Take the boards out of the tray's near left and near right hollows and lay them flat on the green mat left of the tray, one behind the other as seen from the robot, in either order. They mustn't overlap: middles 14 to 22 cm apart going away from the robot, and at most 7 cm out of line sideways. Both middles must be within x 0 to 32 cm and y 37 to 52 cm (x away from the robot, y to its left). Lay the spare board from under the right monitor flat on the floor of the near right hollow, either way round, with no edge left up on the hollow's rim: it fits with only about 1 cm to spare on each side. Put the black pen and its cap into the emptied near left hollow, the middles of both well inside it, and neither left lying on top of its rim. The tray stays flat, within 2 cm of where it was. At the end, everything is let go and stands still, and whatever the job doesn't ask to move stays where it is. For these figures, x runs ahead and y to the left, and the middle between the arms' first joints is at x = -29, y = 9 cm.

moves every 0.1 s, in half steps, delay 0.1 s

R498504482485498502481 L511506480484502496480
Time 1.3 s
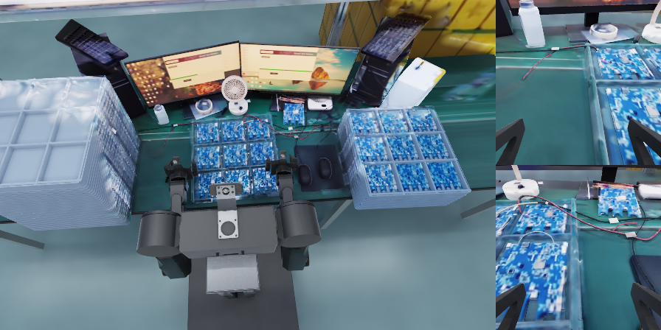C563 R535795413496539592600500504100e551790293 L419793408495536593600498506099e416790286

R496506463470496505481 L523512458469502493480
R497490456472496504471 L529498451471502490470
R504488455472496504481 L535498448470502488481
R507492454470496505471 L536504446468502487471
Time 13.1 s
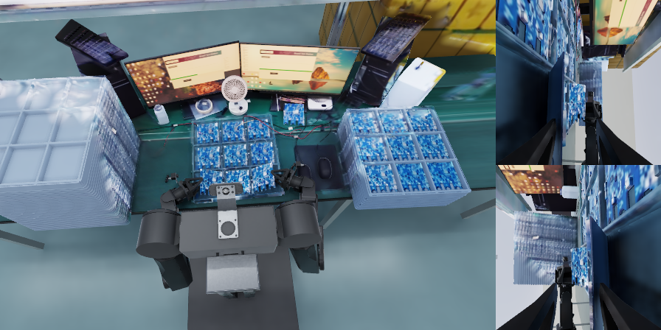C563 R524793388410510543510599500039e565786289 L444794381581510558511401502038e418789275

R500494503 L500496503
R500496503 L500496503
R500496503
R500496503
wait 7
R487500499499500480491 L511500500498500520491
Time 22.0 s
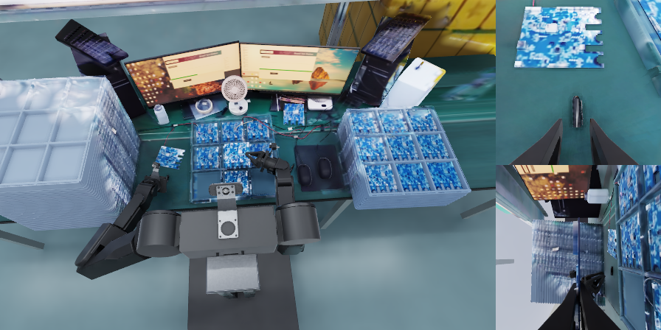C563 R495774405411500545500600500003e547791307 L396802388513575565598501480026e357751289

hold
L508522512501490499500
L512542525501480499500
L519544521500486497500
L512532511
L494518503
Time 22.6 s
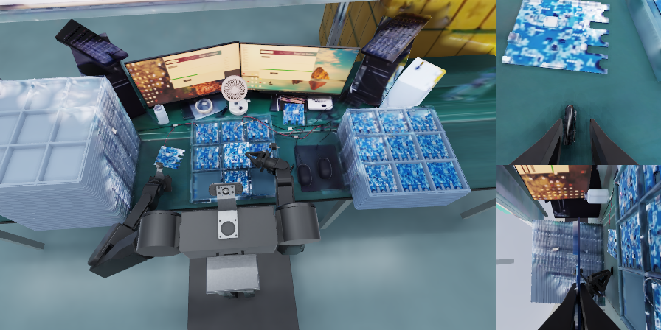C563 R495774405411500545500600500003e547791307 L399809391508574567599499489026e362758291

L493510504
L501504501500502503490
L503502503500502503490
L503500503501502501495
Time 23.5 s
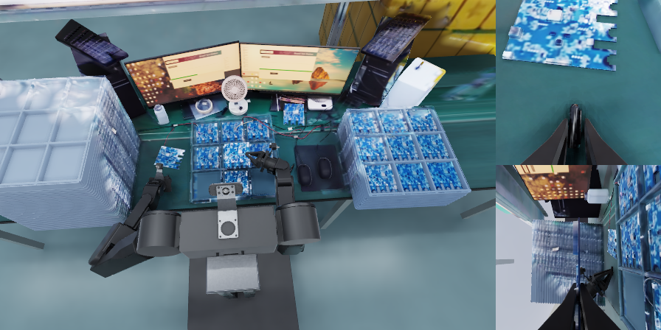C563 R495774405411500545500600500003e547791307 L397811392507574567599500490014e362758291

hold
hold
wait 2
L500494500500500500495
L499488501500500500495
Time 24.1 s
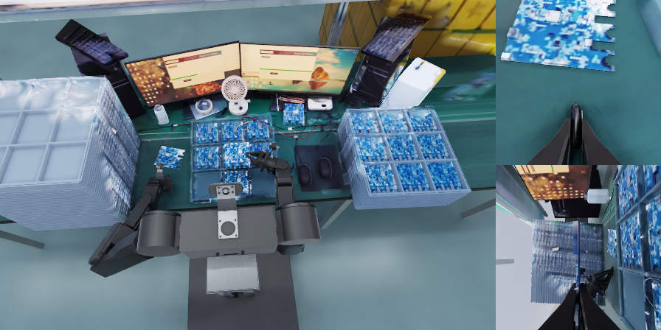C563 R495774405411500545500600500003e547791307 L398811392507574567599500489011e362758291

L499458501
L499434501
L499440504
L495464506
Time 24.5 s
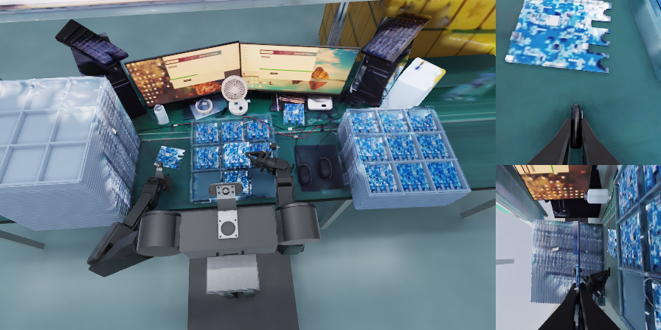C563 R495774405411500545500600500003e547791307 L398805391507575566599500489011e361757292

L496488502
L496490502
L496490502
L496490502
L496492502
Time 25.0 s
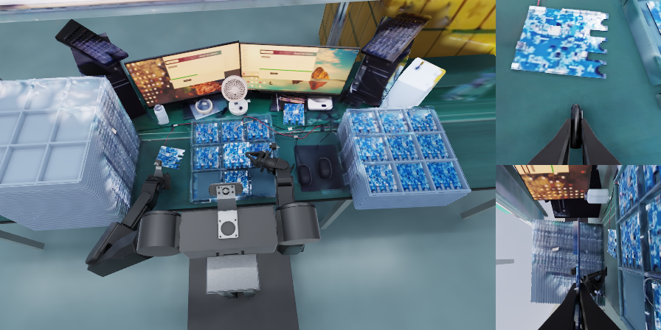C563 R495774405411500545500600500003e547791307 L398803392508574566599500489011e361756292

L496494502
hold
hold
hold
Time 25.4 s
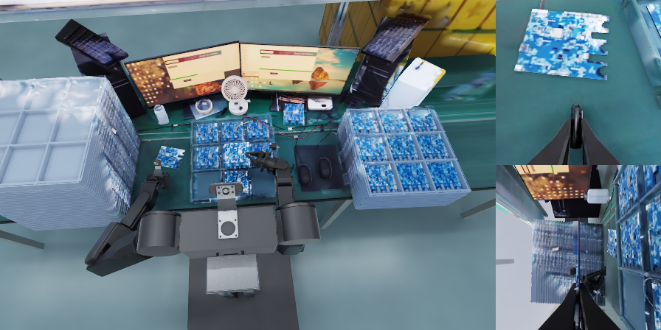C563 R495774405411500545500600500003e547791307 L398803392507574567599500489011e361757292

hold
L541498486500496500490
L580494470500490500490
L632498459500494492490
L648502455500496489490
L631502456500494492490
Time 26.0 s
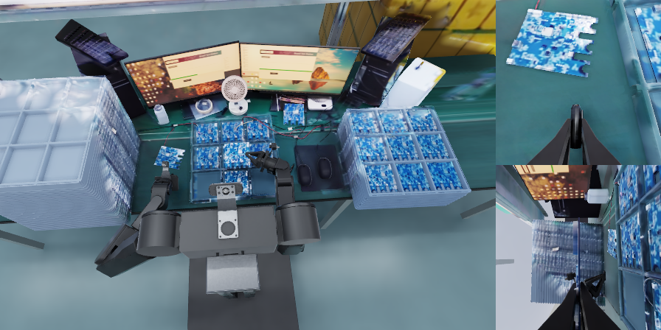C563 R495774405411500545500600500004e547791307 L409800388498574568600504499010e368764292

L630502457500494492490
L629504456497492492490
L631504456497492492490
L616514463500496492490e608560484
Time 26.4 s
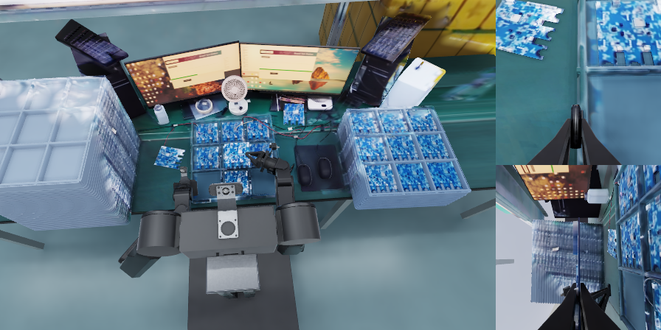C563 R495774405411500545500600500004e547791307 L429799381492573568600504508010e383777294

L598528465497496492490e597548473
L553546473494496497490
L529558486493502496490
L507550490494500500490
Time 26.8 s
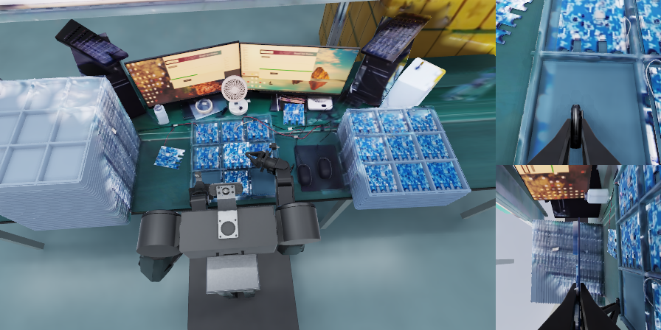C563 R495774405411500545500600500004e547791307 L444801377494572569600499510010e398785291

L502538489494500503490
L505528488494500500514
L507520490
L507516490494500500511
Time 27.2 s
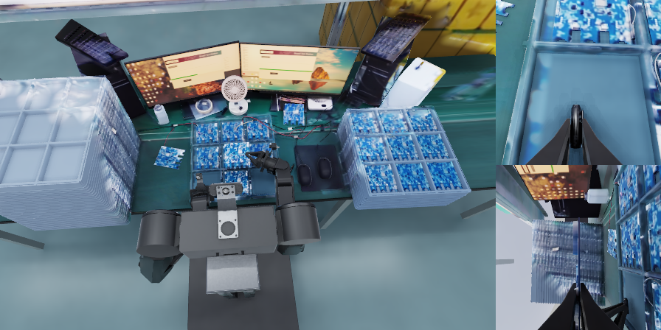C563 R495774405411500545500600500004e547791307 L444805377494572569600499510016e398785290

L507516490
L505514491
L505514491
L504510493
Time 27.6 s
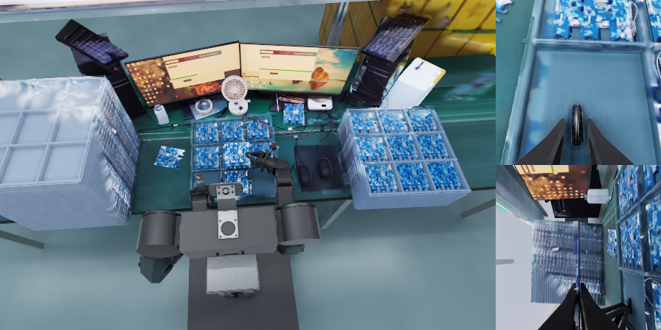C563 R495774405411500545500600500004e547791307 L444806376493573568599500510022e398785290

L504480496
L504448501
L516430518504504479500
L527418536508506459500
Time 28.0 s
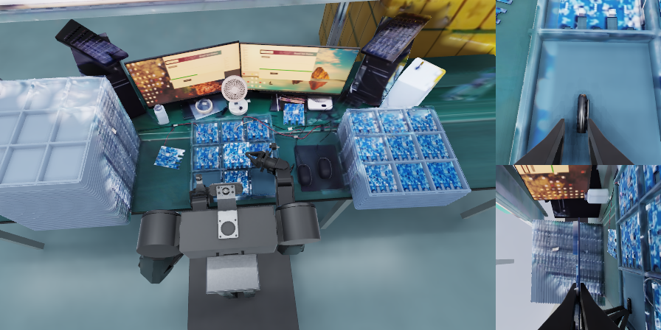C563 R495774405411500545500600500004e547791307 L444805374494577563599499510022e398785290

L520422552509504446505e492498520
L525432559507506430505
L513434562508502433500
L513436562508502433500
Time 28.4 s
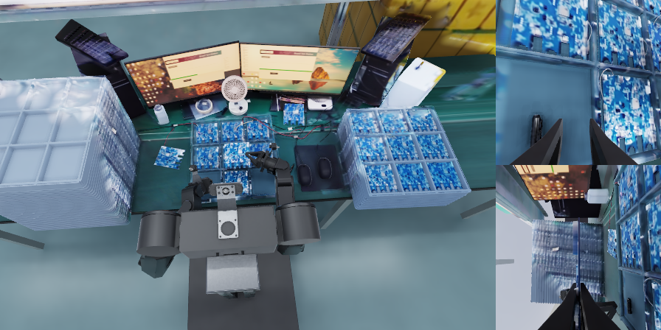C563 R495774405411500545500600500004e547791307 L452795381533572561589455505026e397785293

L522440562506504429500
L516454562500502432500
L515462563498502432500
L519460564498504429500
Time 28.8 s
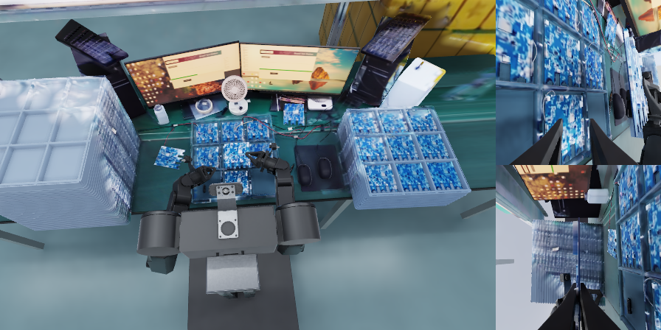C563 R495774405411500545500600500004e547791307 L459783391568543559554416499026e404787294

L522464562498504429500
L523468560496504431500
L538482544496502455500
L551492534496500477500
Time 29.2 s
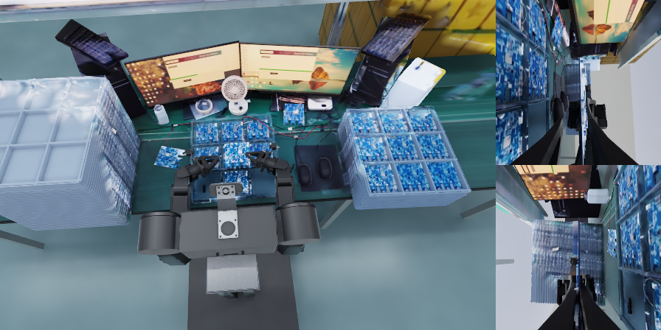C563 R495774405411500545500600500004e547791307 L465775401584506555508400499026e417791299

L563490515500502489500
L570490510503502494500
L548490504
L521490504e499500510
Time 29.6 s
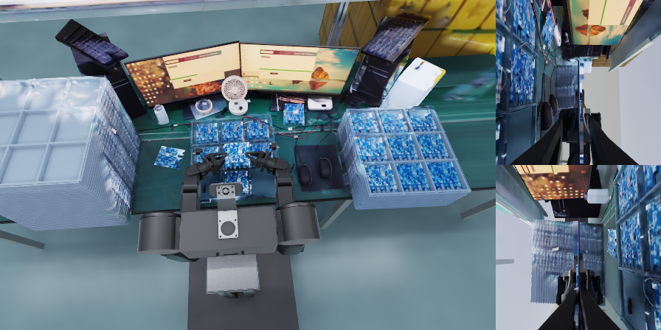C563 R495774405411500545500600500004e547791307 L475775404584501555501400500026e425792302

L503492506e489498509
L503492503
L496496504
L496496504503502503488
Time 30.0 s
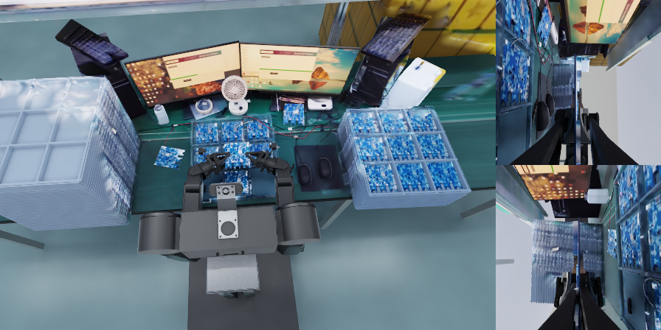C563 R495774405411500545500600500004e547791307 L477774404584499555499400500026e426792302

L497496503501500501488
L499498501501500501494
hold
hold
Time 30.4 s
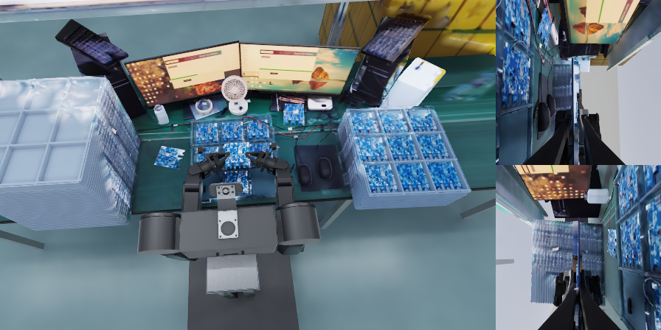C563 R495774405411500545500600500004e547791307 L477774404584500554500400499014e425792303

hold
L500498500500500500486
L500498500500500500486
hold
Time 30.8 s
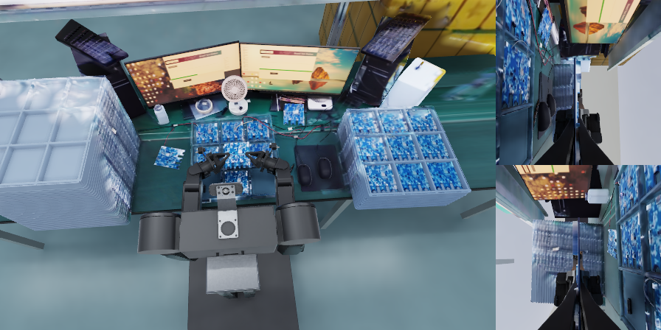C563 R495774405411500545500600500004e547791307 L477774404584500554500400499004e425792303

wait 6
R500500500500500500516
R501500499500500500516
R500500500500500500513
hold
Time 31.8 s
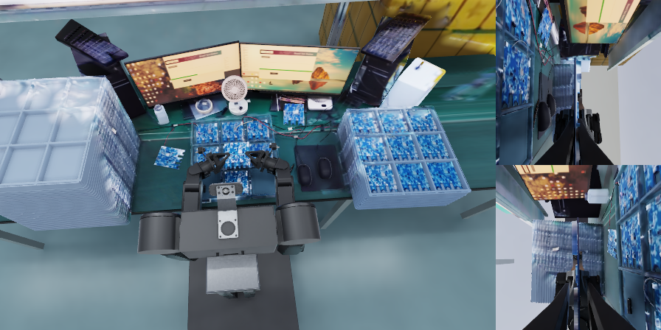C563 R495774405411500545500600500018e547791307 L477774404584500554500400499003e425792303

hold
hold
hold
R511500497501500499511
R522500494501500499511
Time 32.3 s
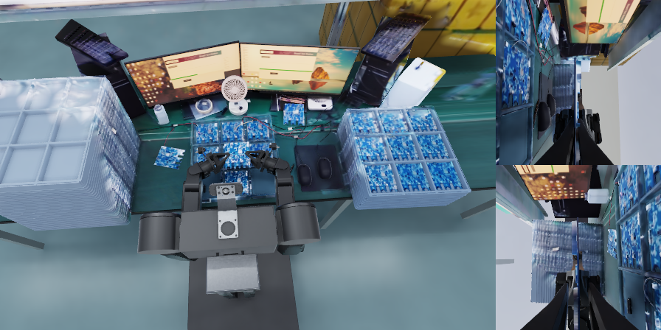C563 R495774405411500545500600500021e548791307 L477774404584500554500400499003e425792303

R549500488500500500506
R569500488 Le479498502
R580512509502508483500 L482498499e466496501
R574520526504510466500 L460500496
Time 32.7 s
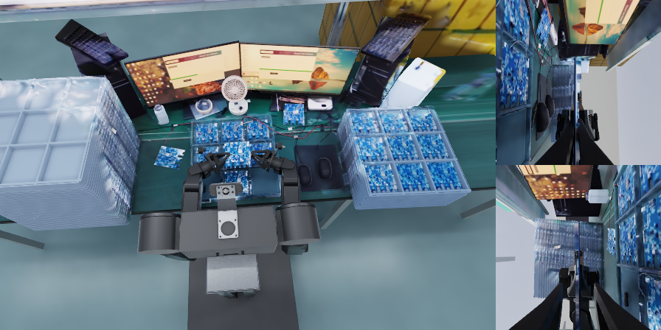C563 R503774404410501544502600500029e553790308 L477774404584500554500400499003e423791303

R567518546507510457495 L429496497
R563512561510510454495 L406494495
R555512567510508454494 L386504481495476509497
R552524562505508453500 L380516467489456517497
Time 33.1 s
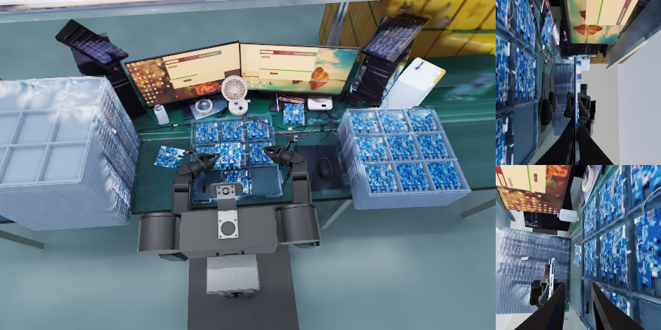C563 R517777413418526552532594505023e565785313 L463774404583502556502400501003e415790300

R553526560504508455495 L386522443488452519497
R554524562505508453500 L389520440488452519497
R556524563505510453495 L388512444489452520497
R553524560504508455500 L389512446489452520497
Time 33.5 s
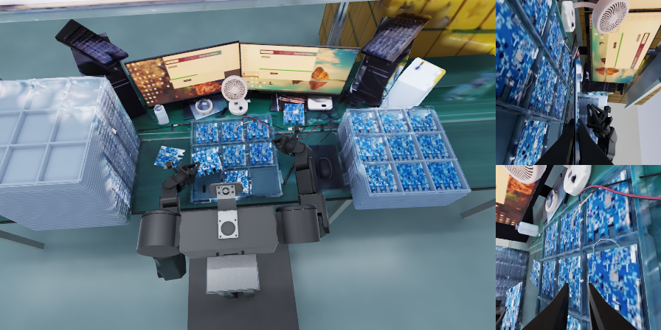C563 R529782426436549559564577506017e574779324 L439780396558519579513402514004e412789283

R553526560504508455495 L389514446489452520497
R556528563504510455500 L389516446488452522497
R554528562504508455500 L392518446489452520497e533490444
R554528559503508453500 L395518446489452517497e541492453
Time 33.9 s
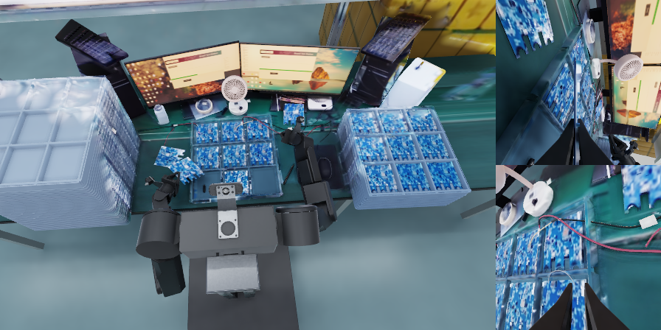C563 R541786439460563566586551504011e580772334 L415785386524534591523407529004e413786270

R556528560503510453500 L402528447486450515497
R556528560504510455500e496474548 L403532448486452517497
R556534560504510455489 L445546465495472509497
R549538559503510456489 L485564481499490499497
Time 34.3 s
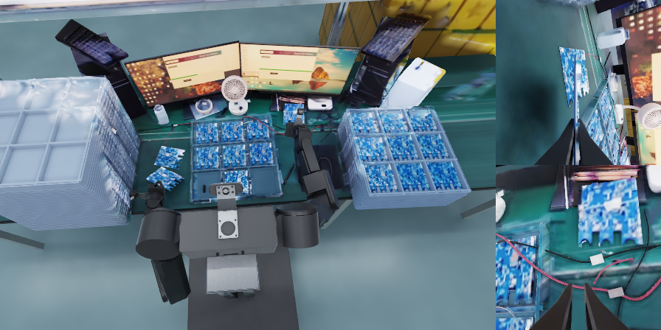C563 R553789452489568572598517498006e581765344 L394789378488541591525413542004e418785263

R529544551498504473500 L501578484494496492497
R514544546496502493500 L502568486493496493497
R507548542 L501538487491496497514
R500550541 L502522486487498499500
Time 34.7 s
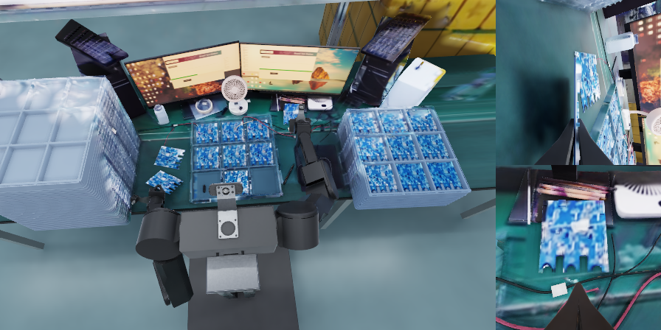C563 R563794463504567574600499495000e579760352 L392798377486542590524414544004e420785261

R499552540 L501516484476498508514
R500552538 L501516484464500515506
R492540520494500503500 L501504493465504520515
R486526503494500503500 L502498504467504521513
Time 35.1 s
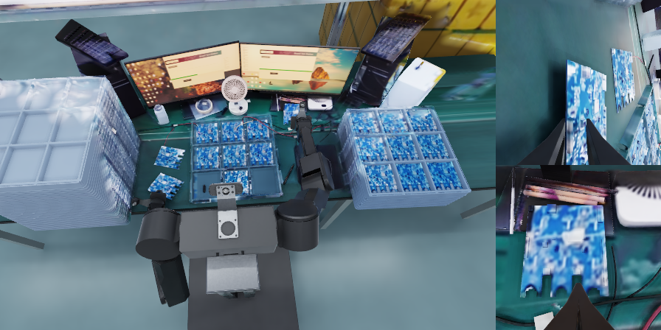C563 R566800471505567574600499494000e575757359 L391805371480562576527429565022e416785263

R480514498 L506508500468504517515
R476510499 L503510497474506514509
R476510499 L497488486485504510500
R482508499 L495460485496504504500
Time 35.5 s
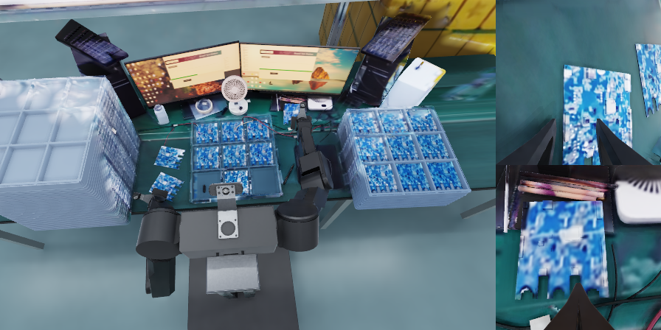C563 R565802471505568573600500494000e575756360 L390807370473575561535449578038e403784270

R490506499 L502428489511510497496
R499504499 L507410496524516492500
R499504499 L512402492533520485500
L512400492536524482500
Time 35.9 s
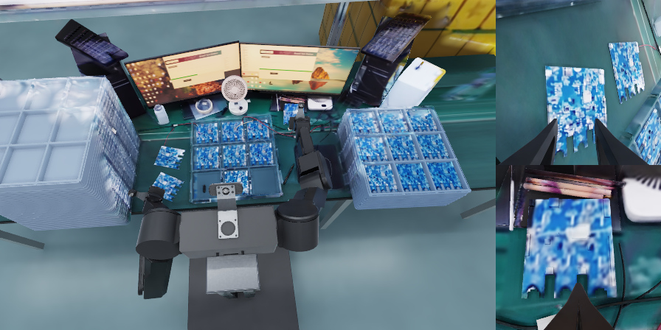C563 R564802471504568573600500495000e574756361 L392794370484570570540440569035e398781269

L500438489522510491500
L491480489507498501500e519502485
L501502493e517504494
L507506493
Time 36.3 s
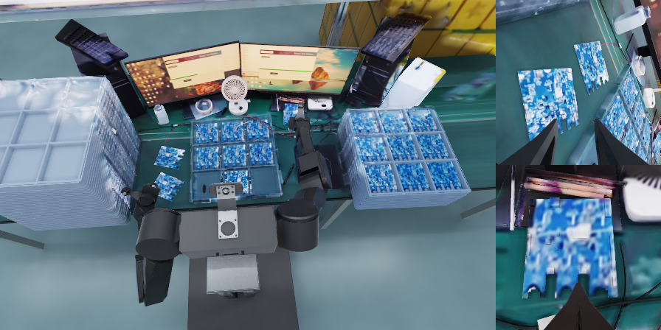C563 R564802471504568573600500495000e574756361 L392783369494561579543430557035e399779263

L504504496
L504504496
L504504496
L504504496
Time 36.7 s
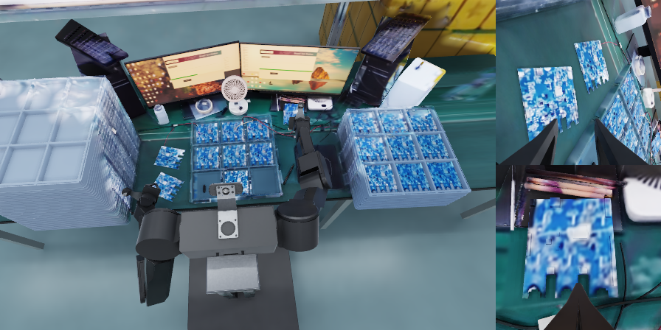C563 R564802471504568573600500495000e574756361 L393783369494561579542429557035e400780263

hold
hold
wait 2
R490514507
R478526518
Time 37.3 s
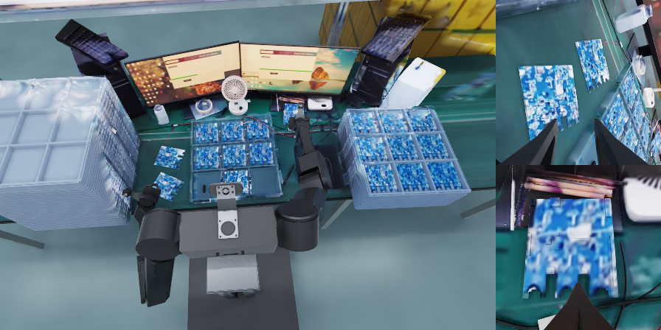C563 R563803472504568573600500495000e573756361 L393784369494561579541429558035e401780263

R479534513
R489524512
R509518505
R511516502
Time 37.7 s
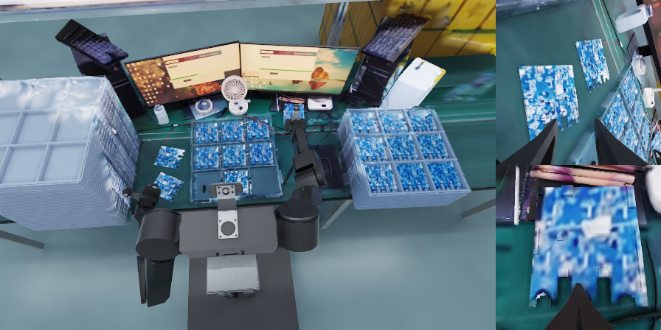C563 R559809474502568573600502495000e569756364 L393784369494561579541429558035e401780263

R504514504
R500516503
R496516504
R496514507
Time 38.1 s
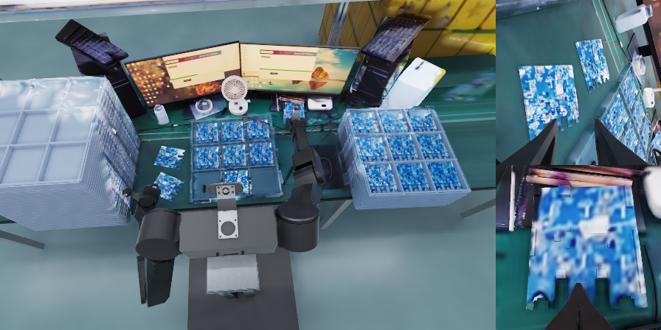C563 R560809476503567574600502495000e567754367 L393784369494561579541429558035e401780263

R493514507
R493514507494500497500
R493512510
R493514507
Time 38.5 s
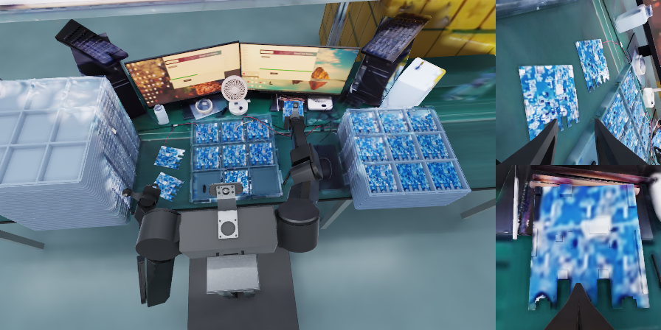C563 R558809479503567574600502495000e564751370 L393784369494561579541429558035e401780263

R495516506
R495512509
R499512501494502497500
R500508497494502497500
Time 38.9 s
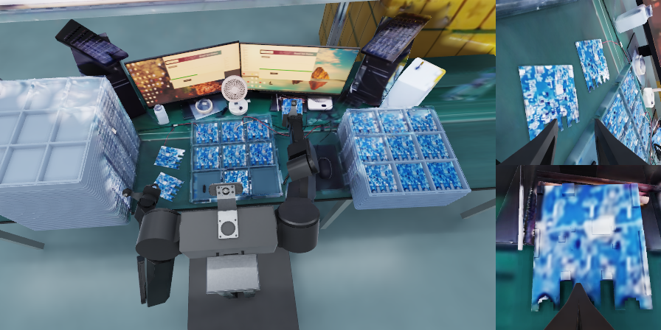C563 R556809482503567574600501495000e560747375 L393784369494561579541429558035e401780263

R501492496
R503480494
R502462483
R513440477
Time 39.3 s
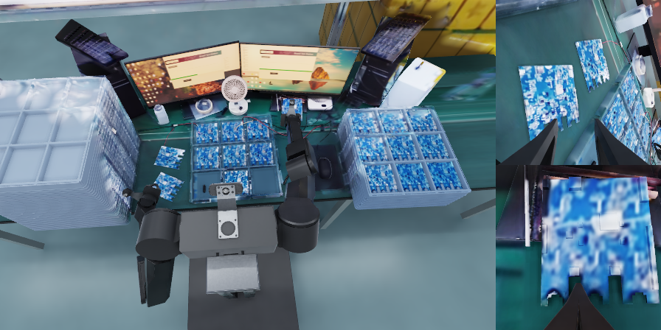C563 R554809480503571571600501494000e561748373 L393784369494561579541429558035e401780263

R514434461506500500514
R500438450503500500507
R488446454504498501505
R490456449501500501500
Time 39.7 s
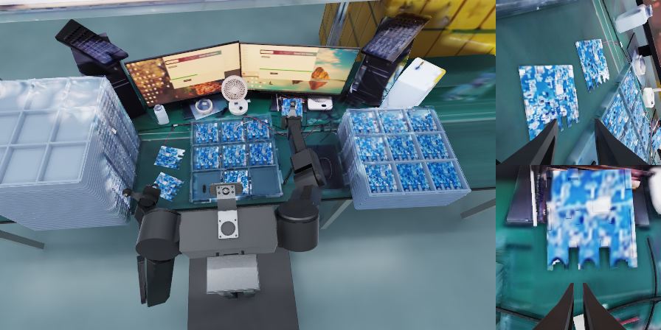C563 R553803470504574568600500494007e569757363 L393784369494561579541429558035e401780263

R498458441500502500505
R499462434499502499505
R504470460
R502466463503500500506e514520467
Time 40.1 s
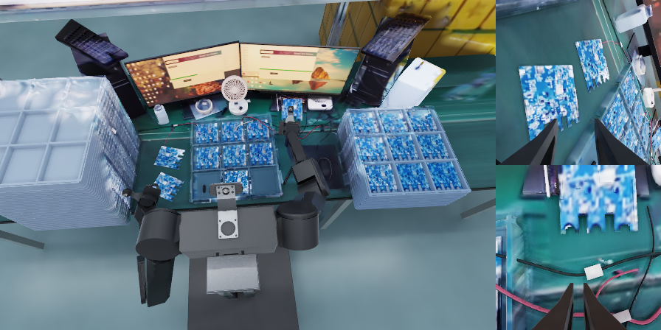C563 R549800458504577563600501492009e572763355 L393784369494561579541429558035e401780262

R502466445499502499506e516522460
R492470430497502503500
R500476456
R507466463503502497506
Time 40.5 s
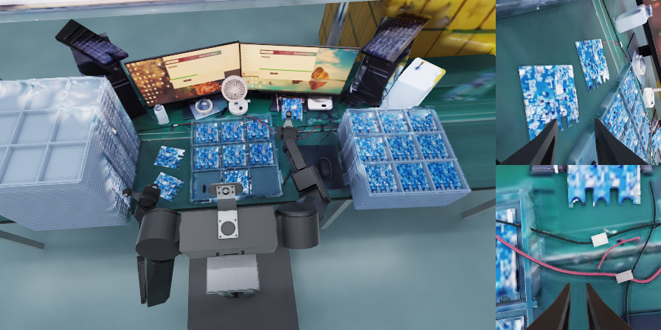C563 R546798448504581559600502492014e574767349 L393784369494561579541429558035e401780262

R507468446497504497506
R495470429496502499500
R496476425496502499507
R495476427497500497506
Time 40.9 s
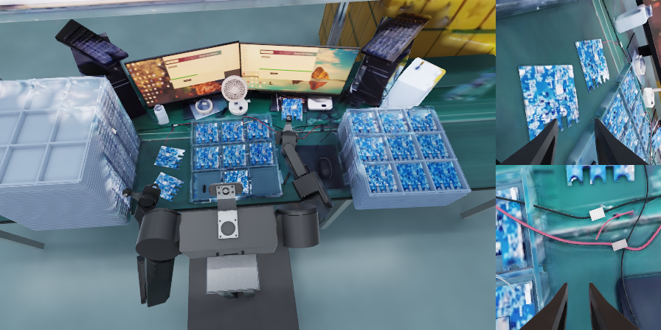C563 R544795437505584554599502488021e576769344 L393784369494561579541429558035e401780262

R496478425497500497500
R498482455
R504486455
R511492439e541492462
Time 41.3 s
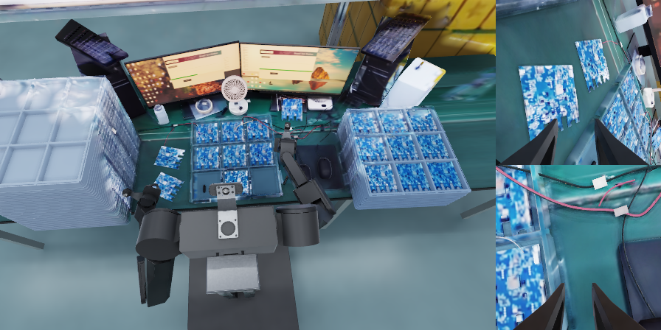C563 R542793425505586551599502488025e578771337 L393784369494561579541429558035e401780262

R508498418e548492449
R507500419501496496500
R504498422
R509502420
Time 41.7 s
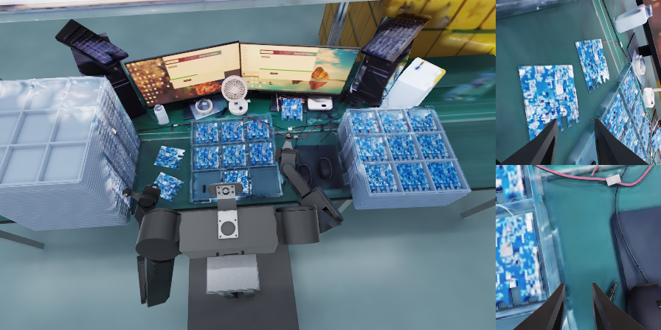C563 R542795411506586551599501487025e583772329 L393784369494561579541429558035e401780262

R511496450
R510494454e535482475
R512494451e537478472
R511496444501494496500
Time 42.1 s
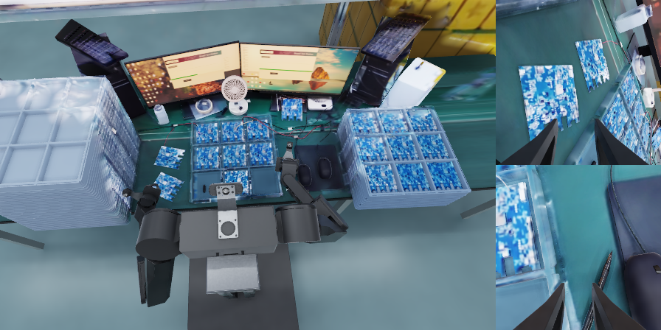C563 R543797401507585552599501486025e587772321 L393784369494561579541429558035e401780262

R504502449
R504494466
R508498477
R509504484
